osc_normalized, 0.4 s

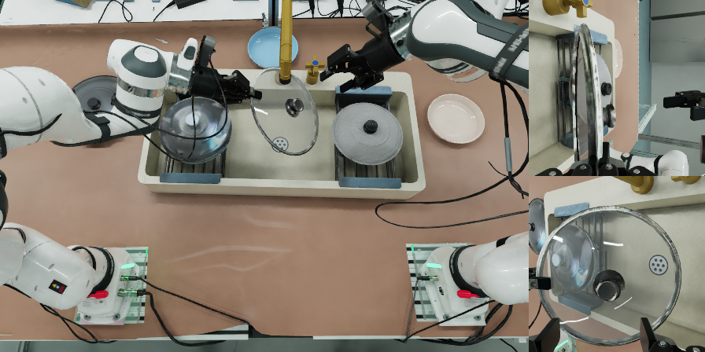R 430 -130 370, -1 64 -77, -3 -77 -64, 74. L 432 60 317, -4 -92 -39, -1 -39 92, 5. Camera -38 30 1035, 32 1 -95, 0 -100 -2

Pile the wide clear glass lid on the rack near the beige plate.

[0.000, 0.183, -0.232, 0.006, -0.015, -0.017, -0.66, -0.004, 0.003, 0.003, 0.001, -0.003, 0.002, 0.99]
